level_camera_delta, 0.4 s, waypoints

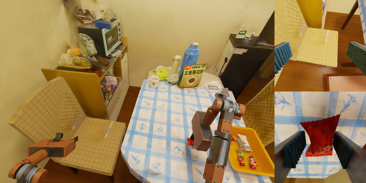R 296 656 329, -3 100 -2, -17 -2 -99, 43. L -377 664 351, 1 68 73, 100 0 -1, 88. Base. Camera 791, 0 67 74, 100 0 0

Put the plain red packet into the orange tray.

R728540458502508499497 L500500500500499500500 B500500501
